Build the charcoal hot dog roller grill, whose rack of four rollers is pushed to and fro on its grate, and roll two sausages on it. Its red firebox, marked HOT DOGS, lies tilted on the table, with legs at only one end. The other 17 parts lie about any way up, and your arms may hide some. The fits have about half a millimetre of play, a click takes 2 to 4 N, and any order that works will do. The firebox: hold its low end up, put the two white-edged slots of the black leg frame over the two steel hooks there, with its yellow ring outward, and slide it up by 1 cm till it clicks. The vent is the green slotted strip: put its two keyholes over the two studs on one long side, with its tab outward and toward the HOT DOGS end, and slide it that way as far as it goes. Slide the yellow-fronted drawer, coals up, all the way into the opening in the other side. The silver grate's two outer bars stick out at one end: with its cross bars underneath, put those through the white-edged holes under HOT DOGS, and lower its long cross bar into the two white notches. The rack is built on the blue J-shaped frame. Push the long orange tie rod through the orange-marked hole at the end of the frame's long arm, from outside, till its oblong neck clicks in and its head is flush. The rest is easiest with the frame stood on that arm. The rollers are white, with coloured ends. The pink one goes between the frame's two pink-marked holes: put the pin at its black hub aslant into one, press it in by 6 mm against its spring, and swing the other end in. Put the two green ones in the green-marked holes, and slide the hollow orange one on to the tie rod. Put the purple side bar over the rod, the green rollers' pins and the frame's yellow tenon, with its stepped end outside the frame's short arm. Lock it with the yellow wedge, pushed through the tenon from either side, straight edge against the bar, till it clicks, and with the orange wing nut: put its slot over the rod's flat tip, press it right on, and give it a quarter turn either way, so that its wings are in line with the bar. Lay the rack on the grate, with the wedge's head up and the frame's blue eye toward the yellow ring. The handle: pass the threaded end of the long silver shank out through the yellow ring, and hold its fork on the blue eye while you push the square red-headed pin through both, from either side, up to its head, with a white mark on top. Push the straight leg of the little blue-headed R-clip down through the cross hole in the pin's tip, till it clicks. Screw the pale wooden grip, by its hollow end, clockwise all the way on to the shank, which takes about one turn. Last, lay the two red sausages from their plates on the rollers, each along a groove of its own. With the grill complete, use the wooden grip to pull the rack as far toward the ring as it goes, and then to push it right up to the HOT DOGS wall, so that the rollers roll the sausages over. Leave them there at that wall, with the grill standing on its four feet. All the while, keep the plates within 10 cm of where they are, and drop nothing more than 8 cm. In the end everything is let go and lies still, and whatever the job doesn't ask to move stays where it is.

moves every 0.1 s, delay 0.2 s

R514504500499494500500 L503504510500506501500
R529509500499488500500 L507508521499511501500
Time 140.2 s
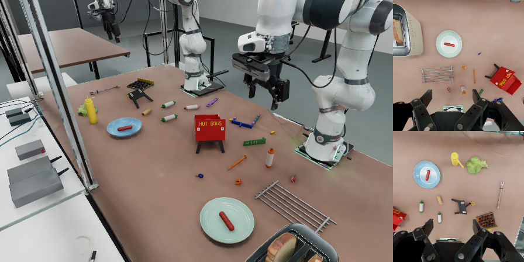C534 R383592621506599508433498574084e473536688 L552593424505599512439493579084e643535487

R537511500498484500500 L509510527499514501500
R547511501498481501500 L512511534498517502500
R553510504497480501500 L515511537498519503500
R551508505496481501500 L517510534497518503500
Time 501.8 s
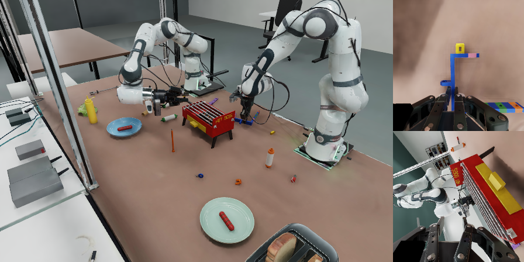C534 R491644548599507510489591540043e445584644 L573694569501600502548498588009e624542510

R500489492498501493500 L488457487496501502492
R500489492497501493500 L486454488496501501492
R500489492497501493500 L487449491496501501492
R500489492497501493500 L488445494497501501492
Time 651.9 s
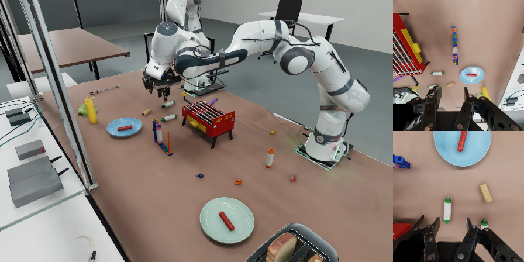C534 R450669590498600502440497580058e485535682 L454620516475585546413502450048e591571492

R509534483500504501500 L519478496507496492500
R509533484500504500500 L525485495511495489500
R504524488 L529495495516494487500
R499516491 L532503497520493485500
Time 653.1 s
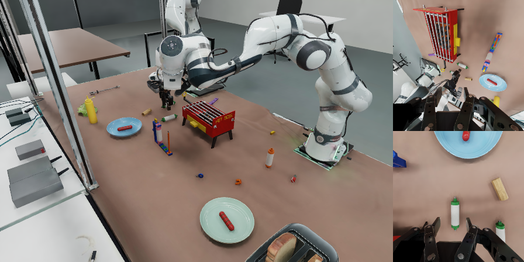C534 R455680585499600503445497584058e481539672 L475613514493566575433552447048e599563482

R497507497 L535485504523491486500
R497507497 L533484503522490487500
R497507497 L529485503520491489500
R498506497 L526487502518491490500
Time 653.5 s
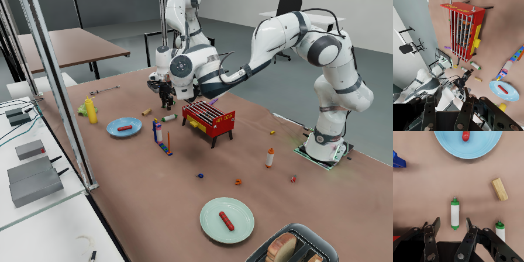C534 R455680585499600503445497584058e481539672 L485611514495550587447572455048e604558478

R498504498 L520499502515493492500
R498502499 L514510502512494494500
R498500500 L508524502509496497500
R499498501 L504532503507497499500
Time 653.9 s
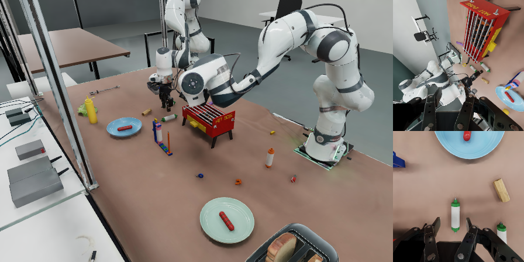C534 R455682584498600503445497584058e480540670 L492611513493536593459584464048e609554477

R500498501 L499533502505497502500
R500498501 L495532501504498503500
R501498501 L493527500503498504500
R500498501 L492522500503498504500
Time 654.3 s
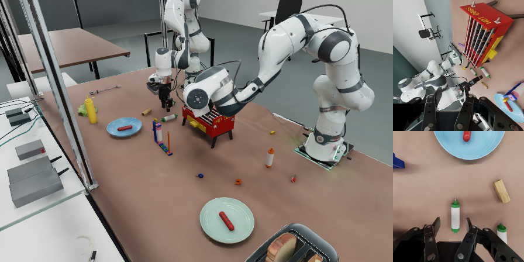C534 R454682584498600503445497584058e479540670 L495620514493533594464587467048e609555476

R500499502 L492518500503498504500
R500499502 L492514501502498504500
R501499502 L493512501502498504500
R501499502 L493510501502498504500
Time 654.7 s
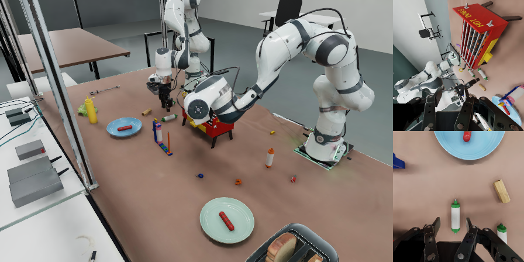C534 R454682584498600503445497584058e479540670 L495628514493532594464587468048e607557475

R501499502 L493509501502498504500
R501499502 L493509501502498504500
R501499502 L493510501502498504500
R501499502 L493508501502499504500
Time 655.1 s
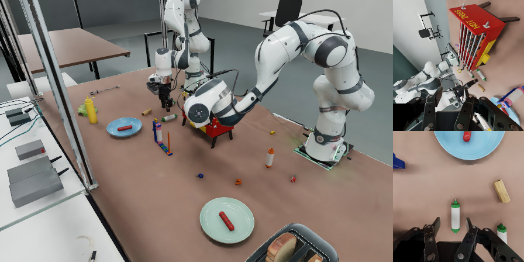C534 R454682584498600503445497584058e479540670 L495631514493532594464587468048e606558474

R501499502 L492505501502499504500
R501499502 L492502501502498504500
R500499502 L492500501502498504500
R500499502 L492500501502498504500
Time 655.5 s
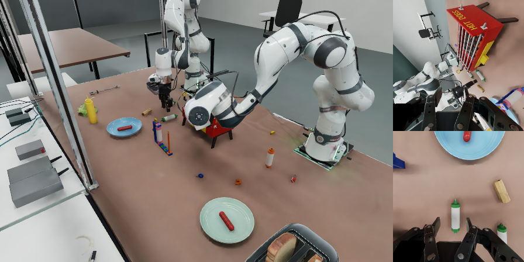C534 R454682584498600503445497584058e479540670 L496633514493532595464588468048e606558474

R500499502 L492499501502498504500
R500499502 L492499501502498504500
R500499502 L492499501502498504500
R500499502 L492499501502498504500
R500499502 L492499501502498504500
R500499502 L493500501501499503500
R500499502 L495501501
R500499502 L497500501
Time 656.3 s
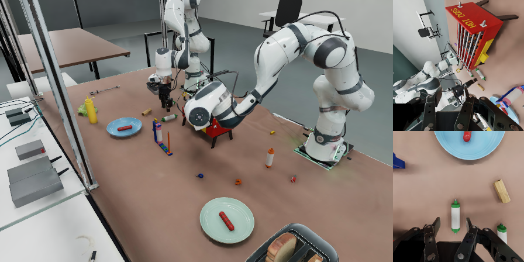C534 R454682584498600503445497584058e479540670 L495633514491531595463587468048e606559474

R500499502 L497499501
R500499502 L497499500
R500498501 L497499500
R500498501 L497499500
R500498501 L497499500
R500498501 L497499500
R500498501 L497499500
R500498500 L498499500
R500498500 L498499500
R500498500 L498499499
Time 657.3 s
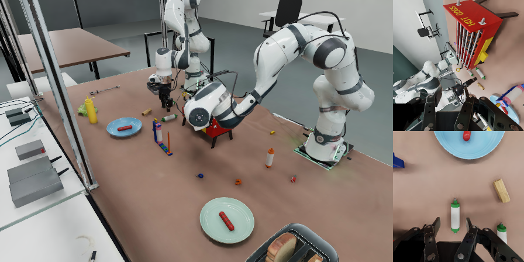C534 R455682584499600503445497584058e479540670 L494634514491531595462587468048e605559474

R500498500 L499499499
L499499499
L499499499
L499499499
L499499499
L499499499
L499499499
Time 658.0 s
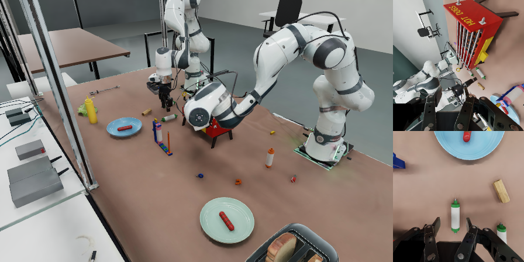C534 R454682584498600503445497584058e479540670 L494633514491531595462587468048e605559474

L499499499
R500510501 L499499499
R500519501
R499528500499499500500
R498535498
R498532496
R497532495499501499500
R497529493
